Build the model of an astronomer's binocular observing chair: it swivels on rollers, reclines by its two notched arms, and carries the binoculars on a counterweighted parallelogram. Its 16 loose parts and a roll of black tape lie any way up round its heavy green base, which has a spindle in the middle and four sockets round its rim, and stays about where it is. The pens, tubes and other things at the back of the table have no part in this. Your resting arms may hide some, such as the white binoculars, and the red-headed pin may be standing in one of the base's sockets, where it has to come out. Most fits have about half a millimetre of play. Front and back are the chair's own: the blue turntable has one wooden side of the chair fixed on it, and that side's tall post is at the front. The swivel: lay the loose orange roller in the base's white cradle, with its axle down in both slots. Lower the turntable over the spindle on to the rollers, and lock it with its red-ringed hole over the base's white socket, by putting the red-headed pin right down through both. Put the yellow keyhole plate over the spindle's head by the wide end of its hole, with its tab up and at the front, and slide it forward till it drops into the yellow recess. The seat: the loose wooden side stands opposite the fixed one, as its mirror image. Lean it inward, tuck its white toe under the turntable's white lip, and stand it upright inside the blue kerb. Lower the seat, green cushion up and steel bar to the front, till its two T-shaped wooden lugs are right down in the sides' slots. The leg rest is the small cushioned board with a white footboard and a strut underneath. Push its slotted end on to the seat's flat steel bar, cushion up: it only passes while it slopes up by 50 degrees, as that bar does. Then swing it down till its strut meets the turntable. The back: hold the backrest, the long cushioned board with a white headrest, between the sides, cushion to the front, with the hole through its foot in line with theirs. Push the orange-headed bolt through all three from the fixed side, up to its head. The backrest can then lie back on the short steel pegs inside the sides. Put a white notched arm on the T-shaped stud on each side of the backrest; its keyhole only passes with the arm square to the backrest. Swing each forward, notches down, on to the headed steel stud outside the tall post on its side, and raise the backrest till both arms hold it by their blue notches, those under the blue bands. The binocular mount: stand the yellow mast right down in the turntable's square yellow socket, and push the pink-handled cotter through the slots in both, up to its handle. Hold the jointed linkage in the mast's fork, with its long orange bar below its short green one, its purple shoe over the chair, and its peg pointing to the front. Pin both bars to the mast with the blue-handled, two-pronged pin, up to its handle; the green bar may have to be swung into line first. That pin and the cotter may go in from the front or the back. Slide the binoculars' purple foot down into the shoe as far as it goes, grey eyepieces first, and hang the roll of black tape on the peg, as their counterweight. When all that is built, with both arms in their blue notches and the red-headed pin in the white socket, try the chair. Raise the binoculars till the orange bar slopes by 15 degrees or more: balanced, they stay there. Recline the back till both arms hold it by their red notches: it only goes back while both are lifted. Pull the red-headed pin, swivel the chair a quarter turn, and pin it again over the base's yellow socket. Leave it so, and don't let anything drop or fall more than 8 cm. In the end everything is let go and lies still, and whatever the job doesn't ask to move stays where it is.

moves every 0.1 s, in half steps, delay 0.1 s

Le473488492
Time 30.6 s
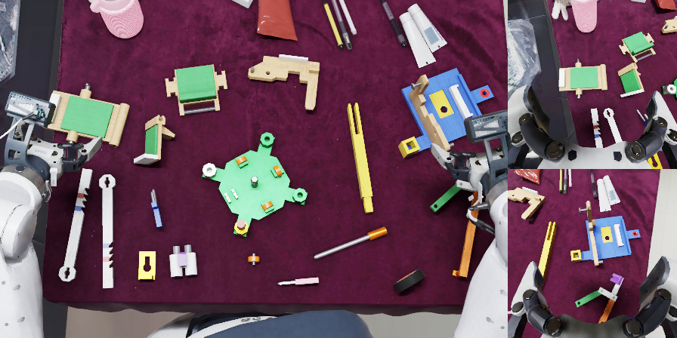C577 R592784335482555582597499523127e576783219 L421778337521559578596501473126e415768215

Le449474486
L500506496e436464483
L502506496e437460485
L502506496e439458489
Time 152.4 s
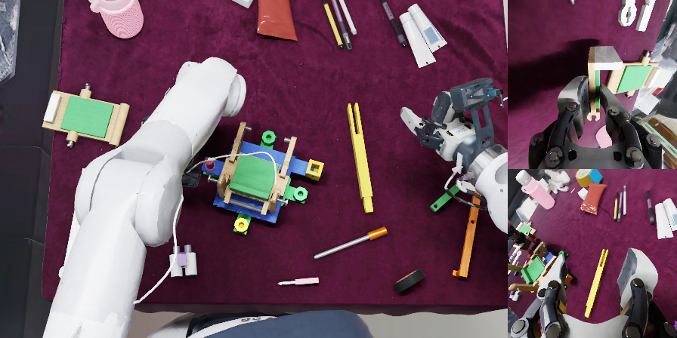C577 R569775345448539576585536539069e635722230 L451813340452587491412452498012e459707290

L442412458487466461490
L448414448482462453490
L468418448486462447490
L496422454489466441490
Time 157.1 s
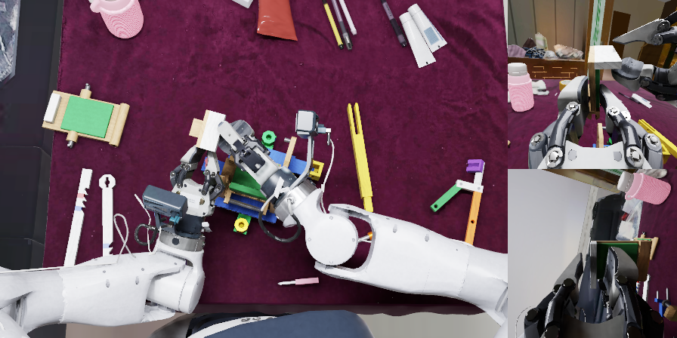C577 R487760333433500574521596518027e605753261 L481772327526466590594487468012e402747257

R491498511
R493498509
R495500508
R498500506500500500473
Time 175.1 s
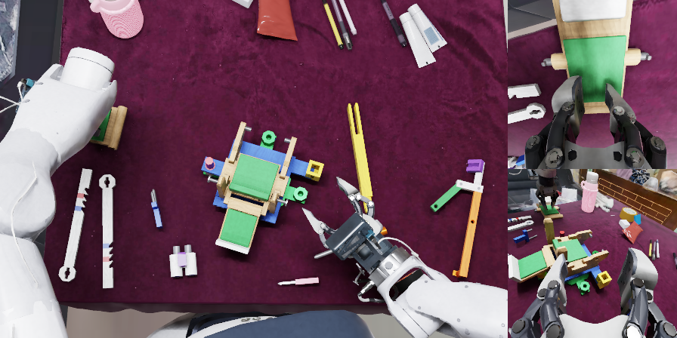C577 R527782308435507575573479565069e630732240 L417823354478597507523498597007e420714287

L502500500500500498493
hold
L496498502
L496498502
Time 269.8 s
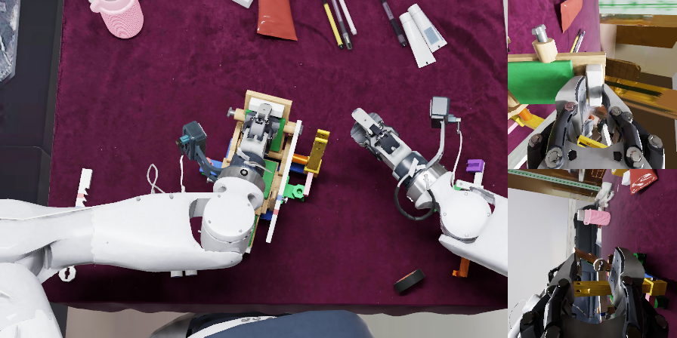C577 R544780343437515577526596502042e627717254 L505777345525537590510407536018e415734278

hold
hold
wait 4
L500500500500500500514
L500500500500500500512
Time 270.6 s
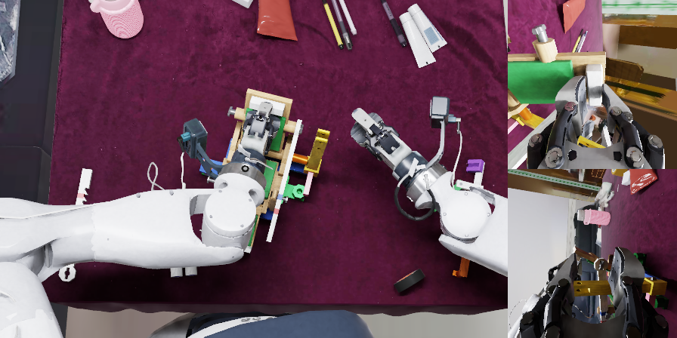C577 R544780343437515577526596502042e627717254 L506777345524539589510408537018e415733278

L500500500500500500510
hold
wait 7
L494490476
L488478453
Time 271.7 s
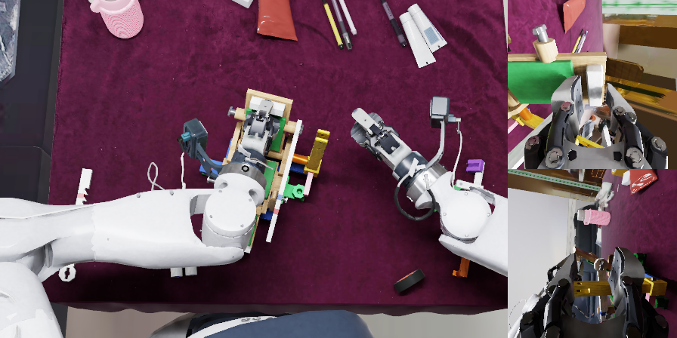C577 R544780343437515577526596502042e627717254 L505777345524539589510408537028e414733278

L466488432492512505500
L448500426487520509500
L418518432477530518515
L409530437470540523515
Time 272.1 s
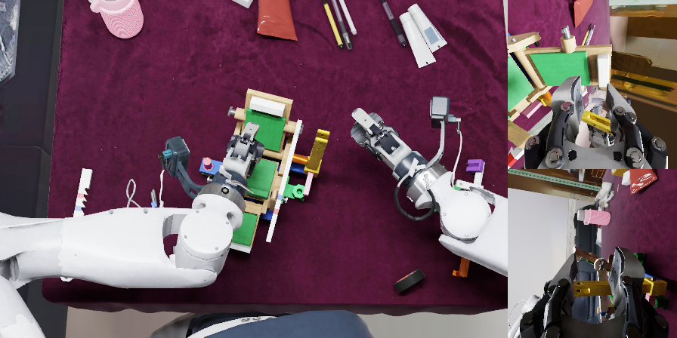C577 R544780343437515577526596502042e627717254 L498776332531546583519411542030e403727273

L392536451470542526510
L392536453470542526500
L390540457470542526500
L390542459468542527500
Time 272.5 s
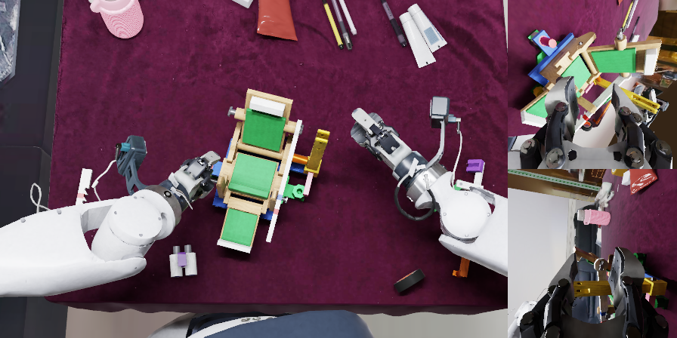C577 R544780343437515577526596502042e627717254 L479784320545569556549428549043e384712258

L387544465468540529500
L387544467468540529500
L389546467468542529500
L389546467468542527500
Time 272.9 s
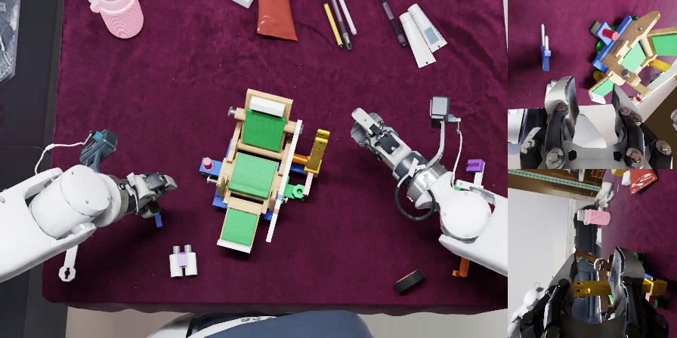C577 R544780343437515577526596502042e627717254 L459794311542588522577452542043e379704250

L391546465468542527500
L395548464468542529500
L397548462468544529500
L396548460466544527500
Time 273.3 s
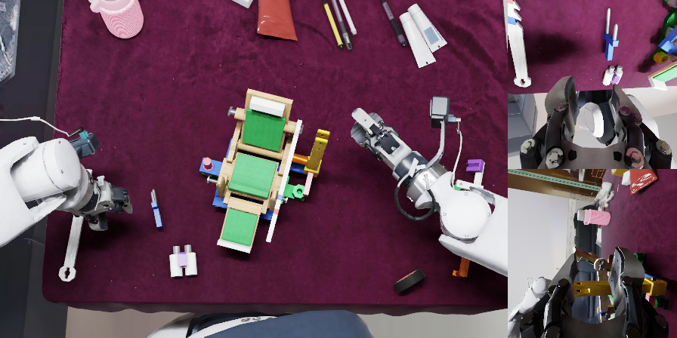C577 R544780343437515577526596502042e627717254 L438803302526596489595477521043e381702255

L394550460466542527500
L394552460468542527500
L419556460476534522500
L440562457481524516500
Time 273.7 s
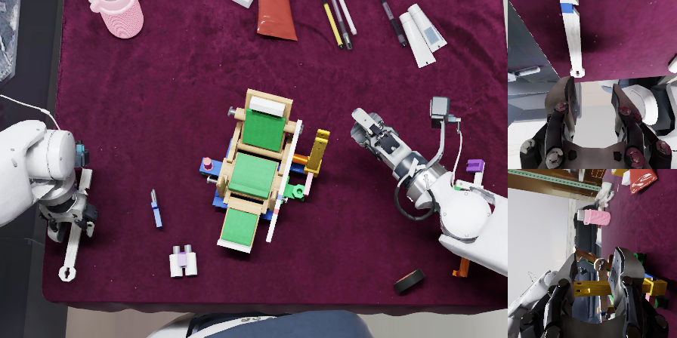C577 R544780343437515577526596502042e627717254 L418813295501593464600496494043e388703265

L470538470489512509500
L487514487494502504500e509502511
hold
hold
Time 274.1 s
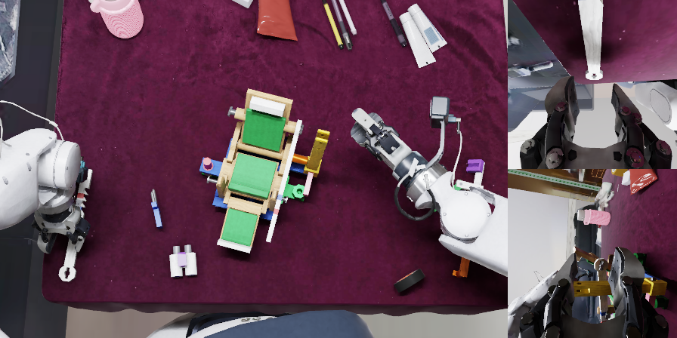C577 R544780343437515577526596502042e627717254 L412820290493590458599501486043e391706269

hold
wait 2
L499516492
L499530484
L496526480
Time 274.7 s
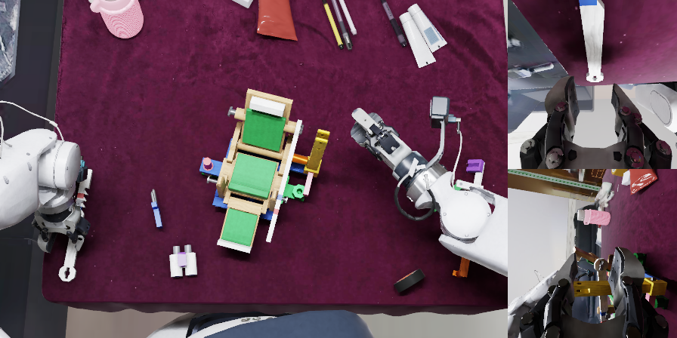C577 R544780343437515577526596502042e627717254 L412821290493591459599501486043e391706269

L497522482
L499524486
L499524484
L499520486
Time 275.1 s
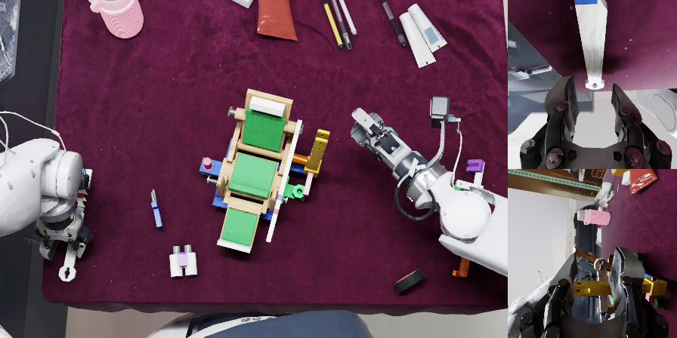C577 R544780343437515577526596502042e627717254 L412826287493591458599501486043e392708269

L497512490
L499512490
L499514492
L499514490
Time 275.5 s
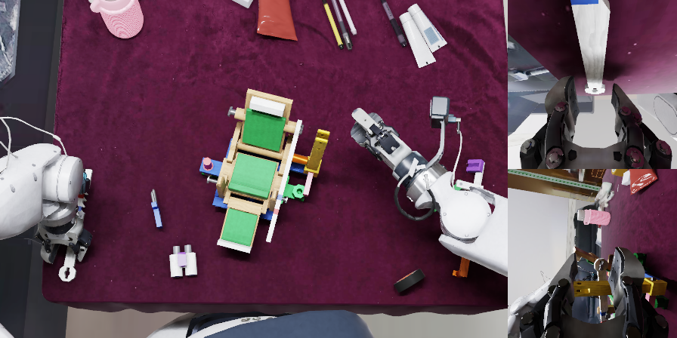C577 R544780343437515577526596502042e627717254 L411828286493591458599501486043e392710269

L499512492
L499510492
L500506494500500500460
L500502494500500500460
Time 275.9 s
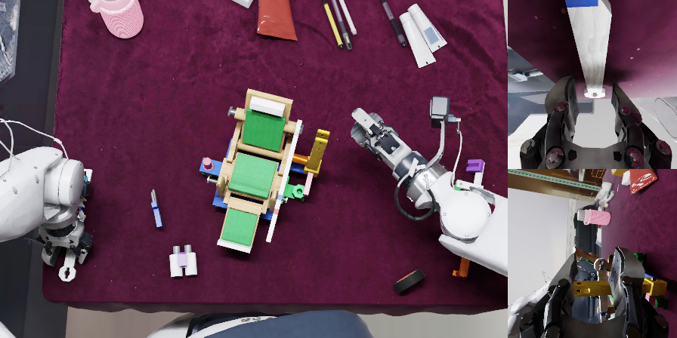C577 R544780343437515577526596502042e627717254 L411830285493591458599501486030e392711269

L500502494498500498470
L500502496498500500483
L498502496498500500483
L500502496500500500483
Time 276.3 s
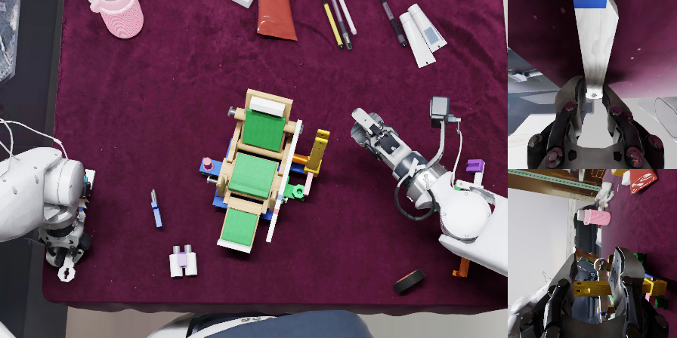C577 R544780343437515577526596502042e627717254 L411830285493590458599501486018e392711269

hold
hold
hold
hold
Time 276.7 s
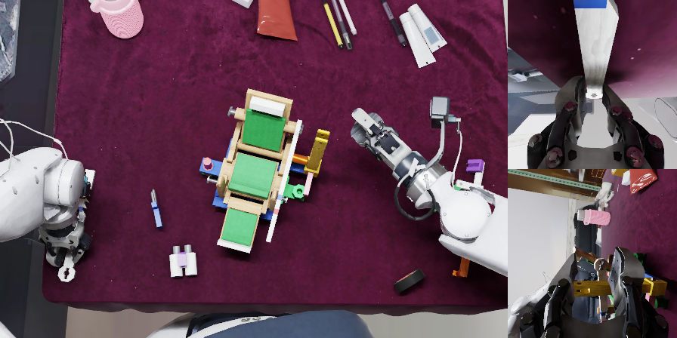C577 R544780343437515577526596502042e627717254 L411830285493591458599501486018e392710269

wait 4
L500472496
L500442496
L518426519513516493490
L537428537529530486490
L558440545538542479490
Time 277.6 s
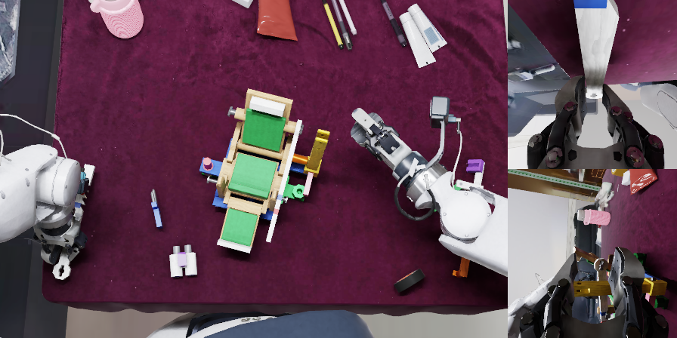C577 R544780343437515577526596502042e627717254 L413820287492593464598500479018e388704265

L562452551544548478490
L566460549546550478490
L566464547544550478490
L566468545544550476490
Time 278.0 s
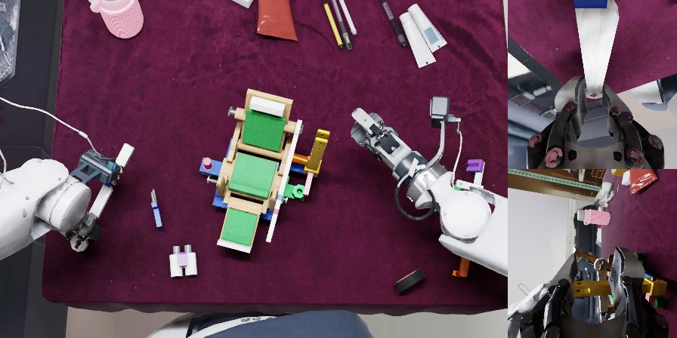C577 R544780343437515577526596502042e627717254 L426810299501600502582500443018e382698256

L566470547544550476490
L562474545544550478490
L562474545545550480490
L560476543543548481490
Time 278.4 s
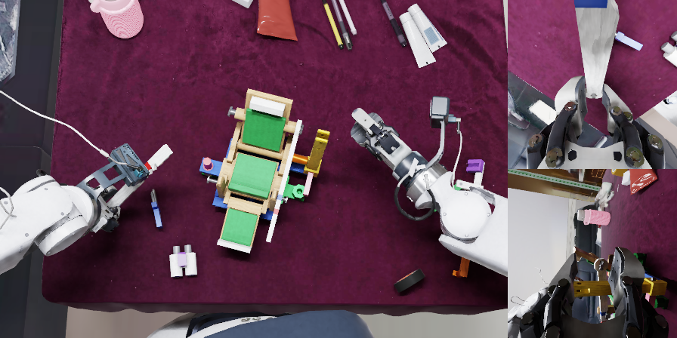C577 R544780343437515577526596502042e627717254 L437805309520594528559511420018e379697250

L560478543542548479490
L556482544542548479490
L552484544543548481490
L554484544543548483490
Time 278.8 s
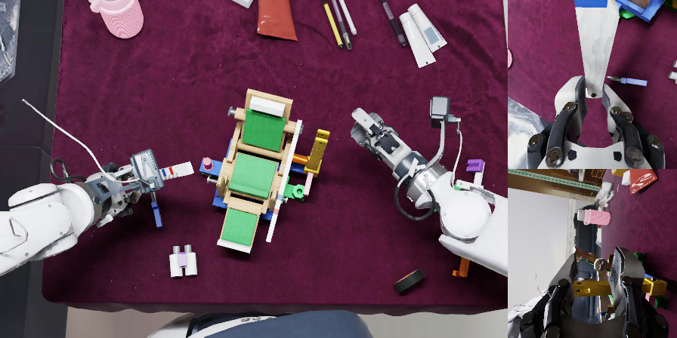C577 R544780343437515577526596502042e627717254 L451799319547576545531533411018e379699250

L554484546543548483490
L556482550545548482490
L556482552545548482490
L556484552545548480490
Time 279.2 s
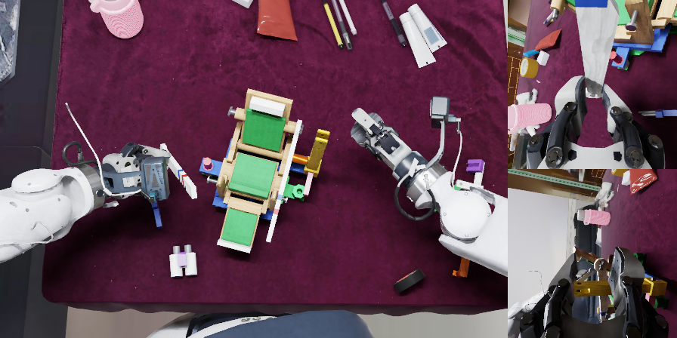C577 R544780343437515577526596502042e627717254 L463795328573552544507559419018e385703260

L556484552545548480490
L558484551547548482490
L560482553547548482490
L564488543537538485490
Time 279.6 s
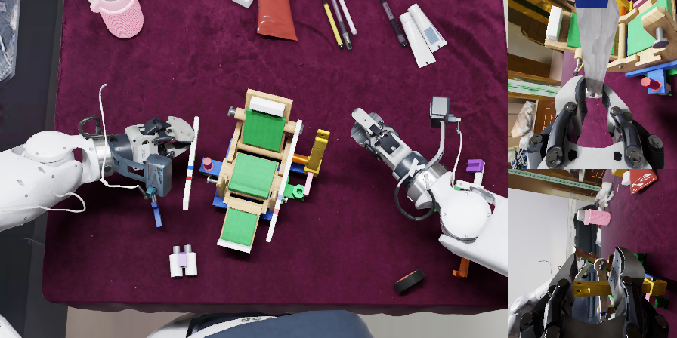C577 R544780343437515577526596502042e627717254 L477789338594524523491585447018e398714274

L567492533529528490490
L541498515516516495490
L513500509506504500490
L496502504
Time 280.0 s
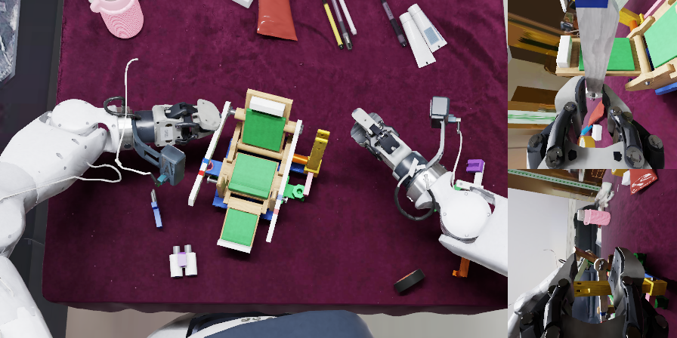C577 R544780343437515577526596502042e627717254 L486788341598517513489591460018e409721280

hold
hold
hold
L498500502498498498490
L496498500
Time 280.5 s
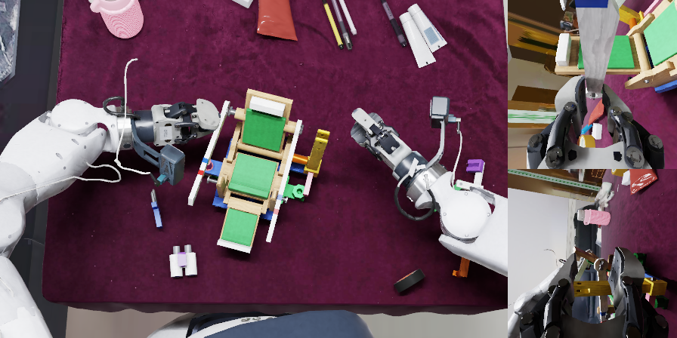C577 R544780343437515577526596502042e627717254 L485788342598517513489591460018e409721280

L498500498
L502500498
L508500497
L508500497
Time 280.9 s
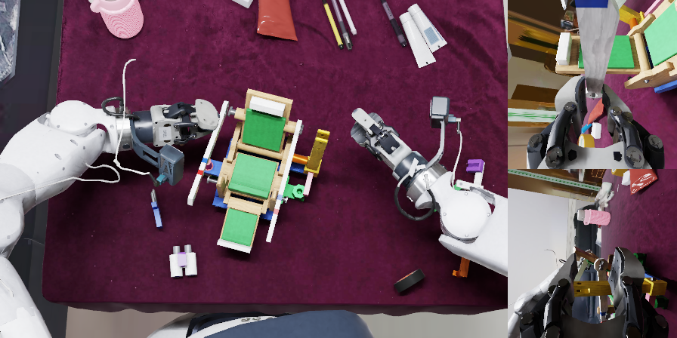C577 R544780343437515577526596502042e627717254 L485788341598517514490591459018e408721280

L510498497
L512498497
L512498497
L512500497
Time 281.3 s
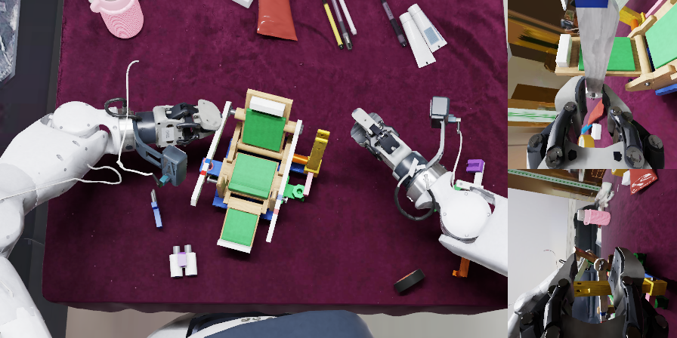C577 R544780343437515577526596502042e627717254 L486788341598517514490591459018e408721280

L512500497
L514500495
L514498495
L514498495
